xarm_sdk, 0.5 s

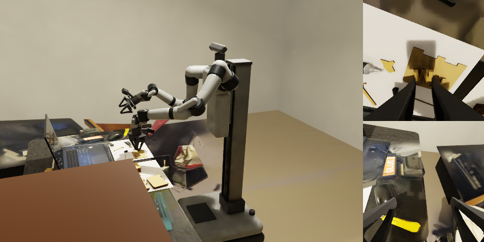R 585 -296 158, 85 -13 -51, -4 -98 18, 90. L 551 78 33, 0 0 -100, -38 93 0, 24. Base. Camera 823 1780 824, -28 -90 -34, -95 30 0
right.set_servo_cartesian([584.8, -296.4, 158.4, 160.4, -57.1, 14.4])
right.set_gripper_position(846)
left.set_servo_cartesian([550.6, 78.0, 33.1, 179.9, -0.1, -157.8])
left.set_gripper_position(231)
base.move(0.0, 0.0, 0.0)

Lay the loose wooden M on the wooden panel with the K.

right.set_servo_cartesian([584.8, -296.3, 158.3, 160.4, -57.0, 14.4])
right.set_gripper_position(844)
left.set_servo_cartesian([552.0, 73.9, 31.5, 179.8, 0.0, -157.8])
left.set_gripper_position(182)
